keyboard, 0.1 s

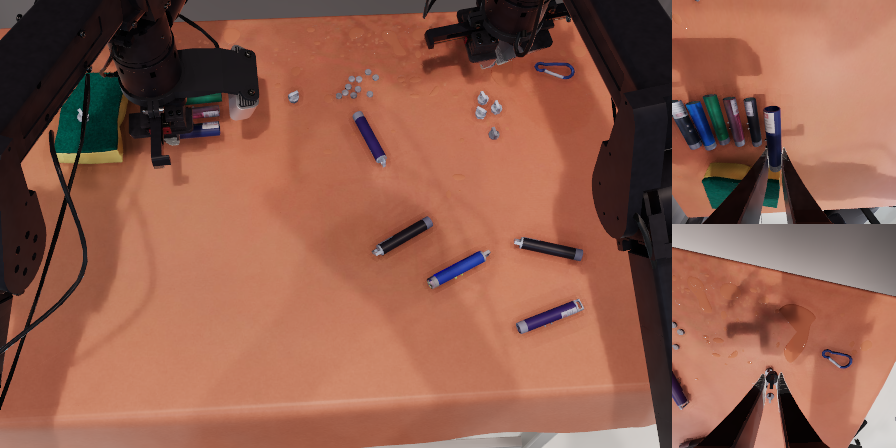R 168 795 559, -3 99 11, 97 1 23, 11. L -178 799 473, 0 100 -3, 11 -3 -99, 12. Camera 850, 0 91 42, 100 0 0

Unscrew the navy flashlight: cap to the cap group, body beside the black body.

R> x11 L> x12
